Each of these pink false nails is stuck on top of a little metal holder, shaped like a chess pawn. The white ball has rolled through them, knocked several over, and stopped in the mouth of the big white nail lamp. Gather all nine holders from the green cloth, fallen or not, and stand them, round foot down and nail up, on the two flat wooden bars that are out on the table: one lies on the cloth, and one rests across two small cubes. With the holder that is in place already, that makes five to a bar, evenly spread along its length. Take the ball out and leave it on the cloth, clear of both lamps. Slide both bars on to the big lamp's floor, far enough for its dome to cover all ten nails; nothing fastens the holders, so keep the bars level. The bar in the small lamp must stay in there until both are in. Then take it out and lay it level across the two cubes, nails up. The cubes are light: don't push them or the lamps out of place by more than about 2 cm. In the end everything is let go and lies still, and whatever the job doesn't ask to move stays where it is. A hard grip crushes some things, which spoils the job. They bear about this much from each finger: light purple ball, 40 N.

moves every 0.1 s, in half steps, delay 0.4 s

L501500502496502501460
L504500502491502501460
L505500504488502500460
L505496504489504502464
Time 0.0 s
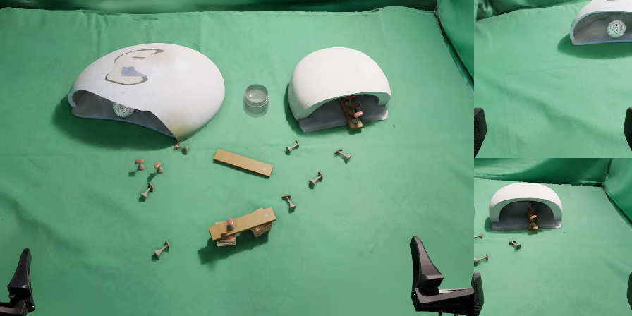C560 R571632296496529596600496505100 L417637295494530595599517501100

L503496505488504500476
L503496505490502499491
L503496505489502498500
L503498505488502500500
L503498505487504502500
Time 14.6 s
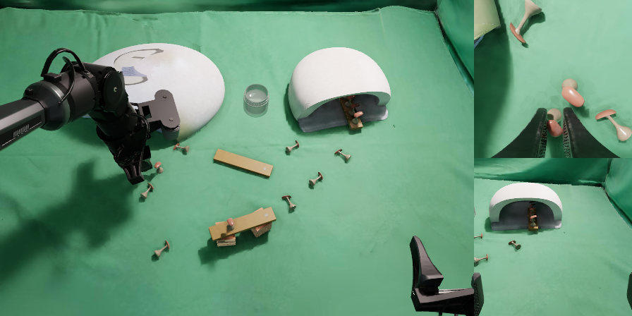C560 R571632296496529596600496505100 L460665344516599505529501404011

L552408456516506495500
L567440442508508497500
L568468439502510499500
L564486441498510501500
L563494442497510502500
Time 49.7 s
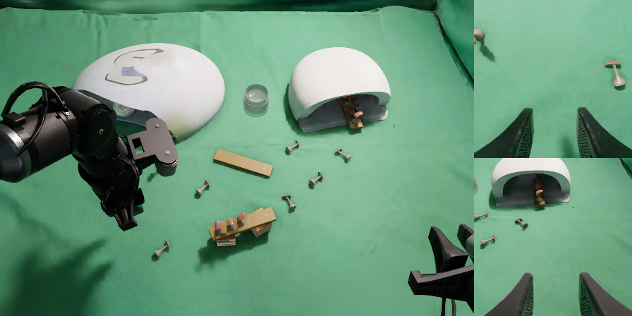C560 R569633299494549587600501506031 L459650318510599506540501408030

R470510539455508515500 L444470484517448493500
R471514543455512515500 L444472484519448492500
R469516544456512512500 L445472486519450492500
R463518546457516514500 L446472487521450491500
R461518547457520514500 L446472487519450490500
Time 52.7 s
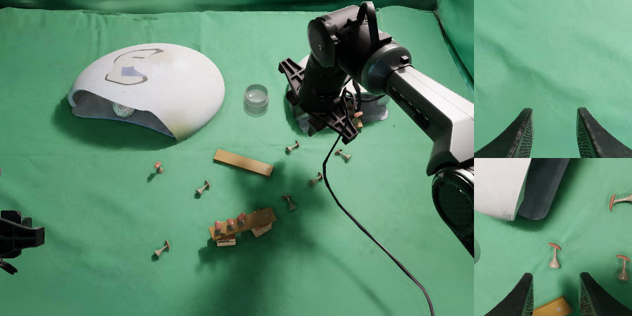C560 R530649353495599512557513419031 L426634303501586550600500498030

R497502495
R498502494
R498502494
R498502494
R498500494
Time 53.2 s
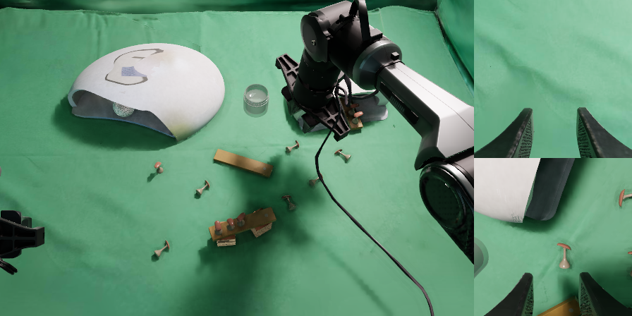C560 R529650355495599511553512416031 L426634303501586550600500498030

R499500496
hold
hold
hold
R500506500500500500490
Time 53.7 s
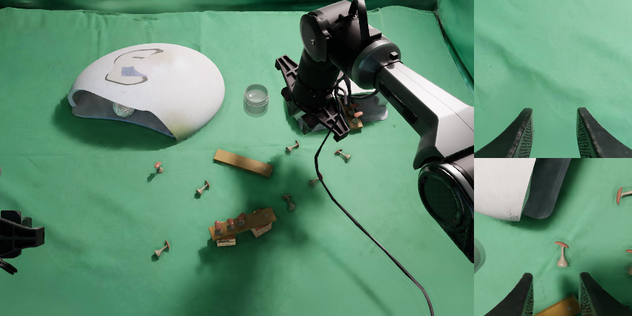C560 R529650354496599510553511416031 L426634303501586550600500498030

R501512502499500498490
R501516502497500499495
R503520501
R504520502499498498500
R503520505
R504520502
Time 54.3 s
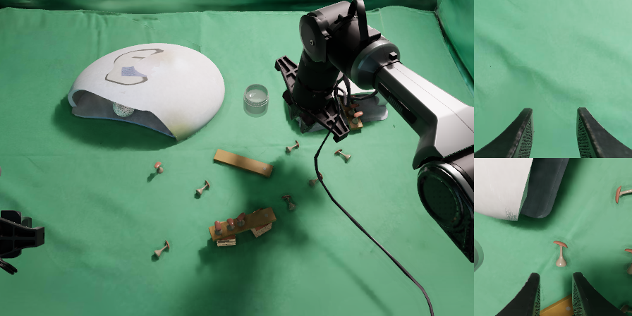C560 R529651354496600509552510415022 L426634303501586550600500498030

R505522504499498498500
R505522504
R505524504499496498500
R505524504
R505524504
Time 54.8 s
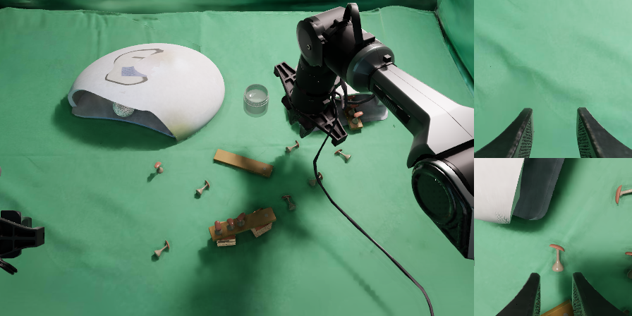C560 R529654354497600507552508415022 L426634303501586550600500498030

R505524504500496500500
R505524504500494500500
R504524502
R505524504499496498500
R505520504
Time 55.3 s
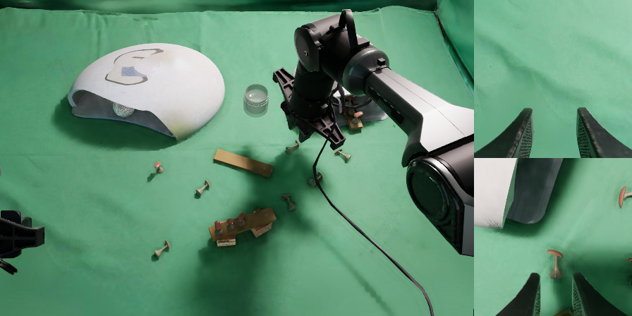C560 R529658354497600505553506416022 L426634303501586550600500498030

R505518504
R504518507
R504520507
R503524505
R505524504
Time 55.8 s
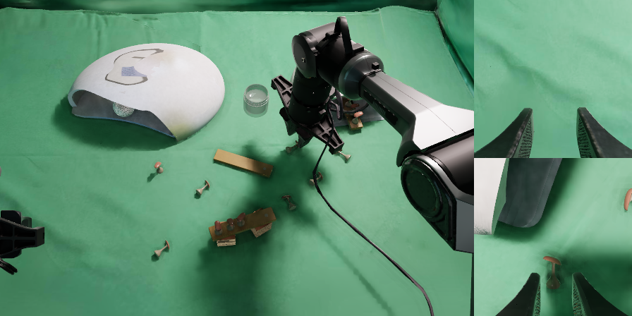C560 R529661353498600504555504417022 L426634303501586550600500498030

R505524504
R505520504
R505518504
R505518504
R505520504
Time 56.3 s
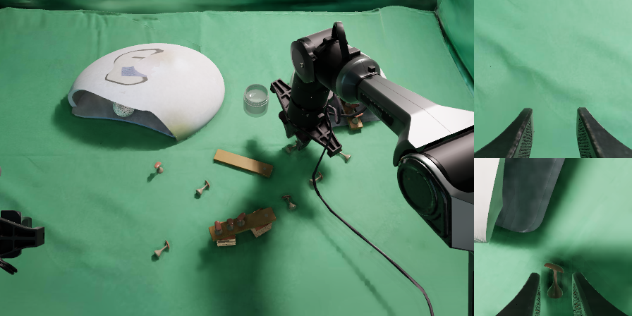C560 R529664354498600504555504417022 L426634303501586550600500498030

R505520504
R505522504
R507522503
R507516503
R507510503
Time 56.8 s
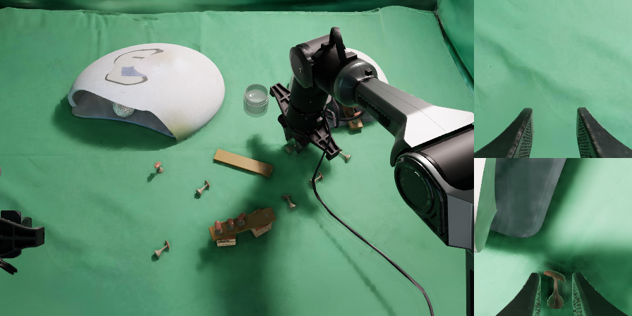C560 R528667354498600504555505417022 L426634303501586550600500498030

R507508503
R500500500500500500500
hold
hold
hold
